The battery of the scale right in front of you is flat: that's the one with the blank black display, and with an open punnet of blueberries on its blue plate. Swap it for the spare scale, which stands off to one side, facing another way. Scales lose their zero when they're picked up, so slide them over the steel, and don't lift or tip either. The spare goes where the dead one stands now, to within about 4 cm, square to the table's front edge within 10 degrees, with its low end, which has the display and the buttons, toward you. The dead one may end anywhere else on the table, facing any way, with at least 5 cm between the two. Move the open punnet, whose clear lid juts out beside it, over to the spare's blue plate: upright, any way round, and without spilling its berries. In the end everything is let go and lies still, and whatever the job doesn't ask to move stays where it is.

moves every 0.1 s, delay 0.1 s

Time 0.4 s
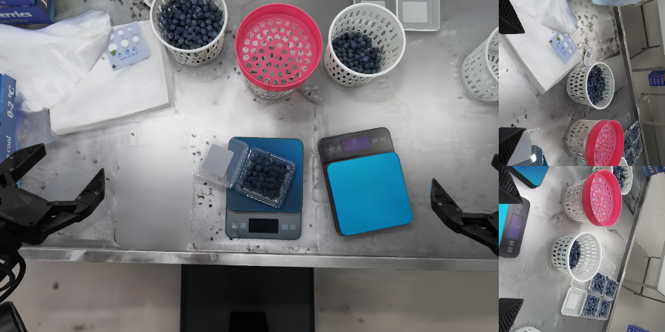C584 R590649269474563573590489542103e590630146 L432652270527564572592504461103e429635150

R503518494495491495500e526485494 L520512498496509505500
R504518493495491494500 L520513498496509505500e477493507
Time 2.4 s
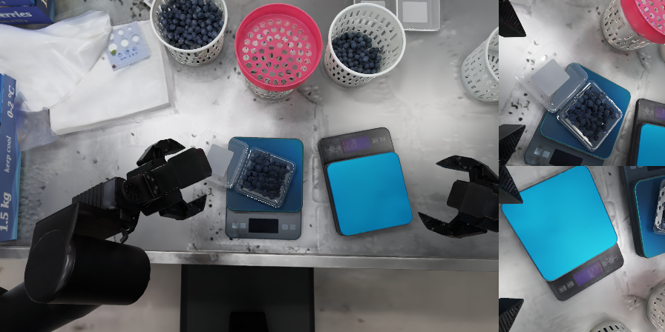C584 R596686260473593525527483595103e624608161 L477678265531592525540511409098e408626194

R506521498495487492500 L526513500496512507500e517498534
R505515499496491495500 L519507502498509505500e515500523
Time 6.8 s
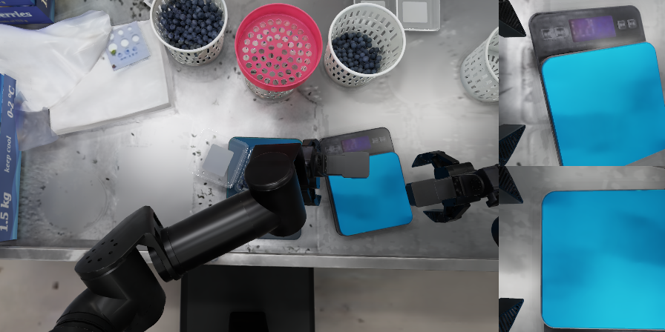C584 R605712262495600499479500598103e622612185 L546715266537593499499499400098e461627218

R500516506 L492506502
R498521503 L490502501
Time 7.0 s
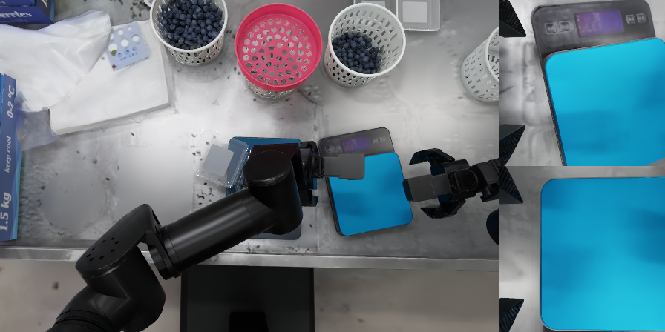C584 R606714264495600499479500598103e620614187 L545716267536593499499500400098e460627218

R492517498 L485503501500500502500
R489507498 L483503500500499504500e490496507
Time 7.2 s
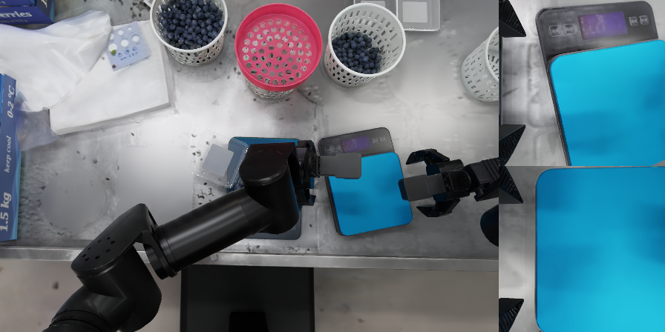C584 R604719263495600499479500598103e618615188 L543716267536593499499500400098e459627219

R484501499500499499500 L478502501500499507500e493494509
R478501497500498500500 L470504504500499511500
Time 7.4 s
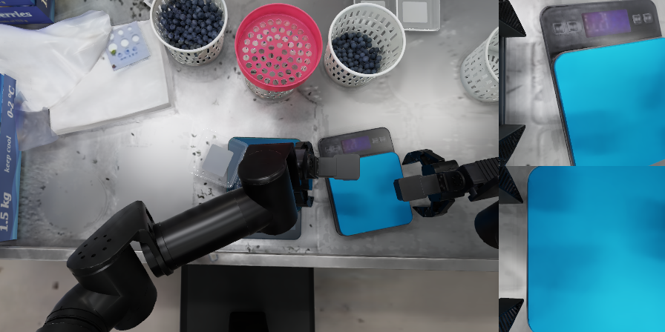C584 R602719263496600499479500598103e618616188 L540716266533594499499499400098e458626220

R469501493 L464506505501498513500
R461502488500501501500 L460505504501498515500
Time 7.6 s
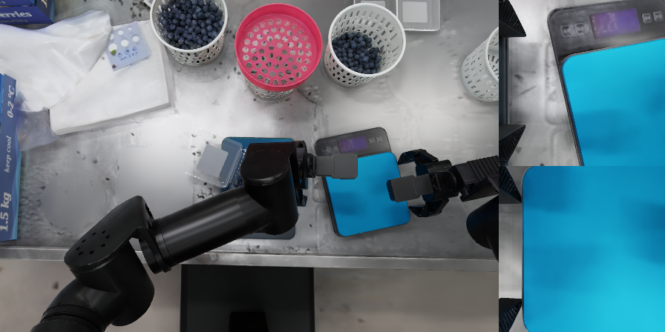C584 R598719263496600500479500598103e617618187 L535716267525597499500499400098e457625222

R471502490 L472504503500499510500
R472501488499505502500 L473503504501499510500
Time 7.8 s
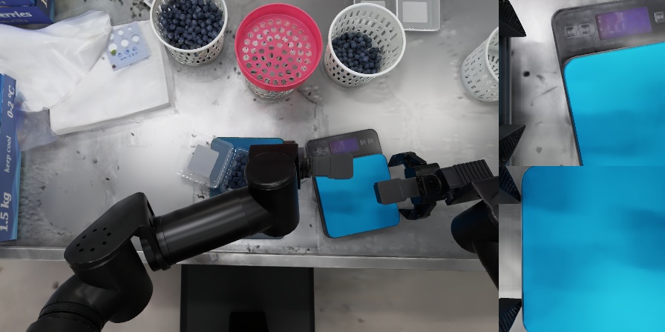C584 R591719261496600500479500598103e615619185 L529717267518598499500499400098e457624223

R471500485499511501500 L466503503501498513500
R464501483500510502500 L466503502500499513500
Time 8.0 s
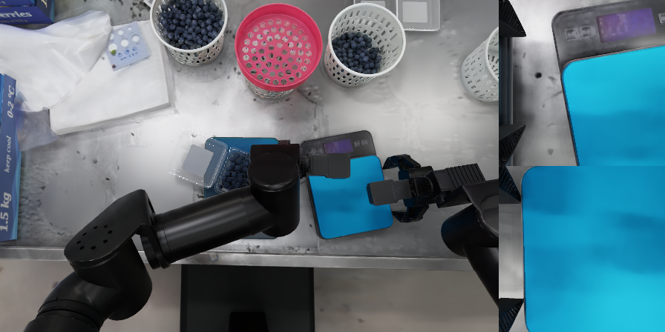C584 R588719258497600499488500599103e614621183 L523717267509600500502500400098e458623224

R465501483500510502500 L465503502500499508500
R465500484500513502500 L461501504501499506500
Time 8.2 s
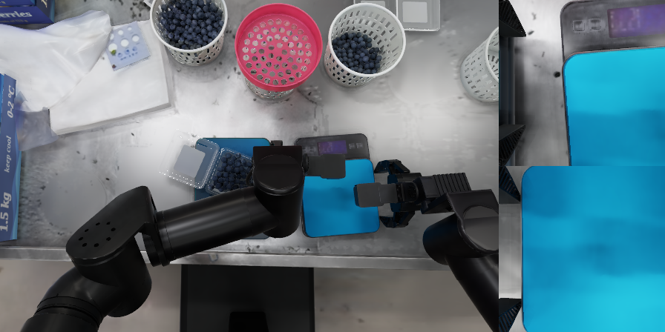C584 R582719256497600500495500600103e611624180 L519717267504600499501499400098e456622225

R467501486500511502500 L460502503500498505500
R466501487499510502500 L461502502500499503500
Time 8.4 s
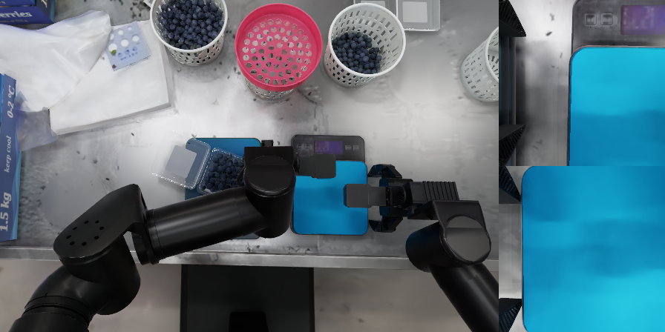C584 R576719253496600501504499600103e608627178 L511717267501600499502499400098e452622225

R465500488499512501500 L459502501
R465500490500511502500 L461503501
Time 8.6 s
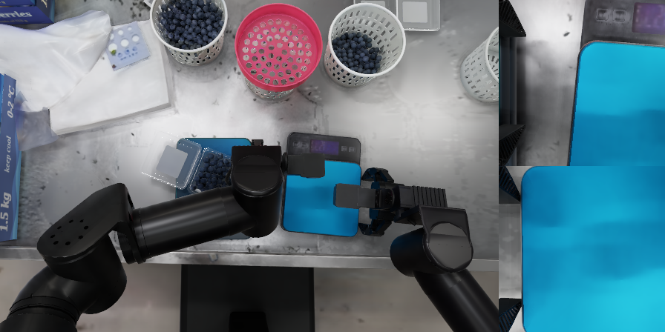C584 R571719251497600501514499599103e603630176 L505717267501600499502499400098e446622225

R464500492500511502500 L460503500
R465500493500513501500 L459502499
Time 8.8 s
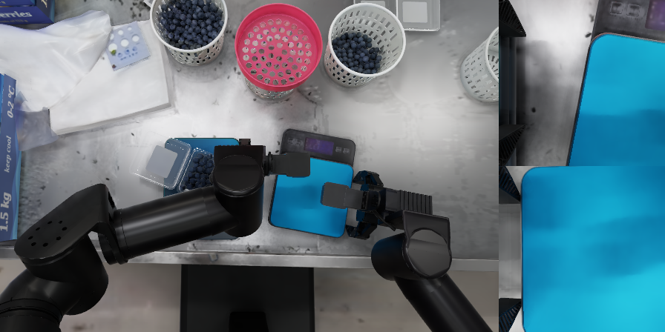C584 R566719250497600501522499598103e598632176 L499717267501600499501499400098e439622224

R464500495500511502500 L461502500
R465499498500510502500 L462501499
